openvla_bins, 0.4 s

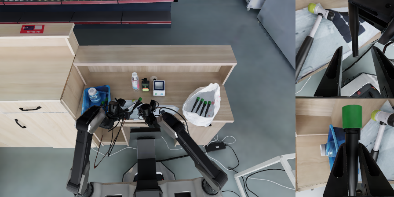R -71 37 1209, -44 -52 74, 34 66 67, 14. L -122 87 1155, 57 -18 80, 82 25 -52, 37. Camera 1153, -2 -55 -83

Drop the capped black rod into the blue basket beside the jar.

128 128 128 128 128 128 0 137 126 141 128 128 128 78
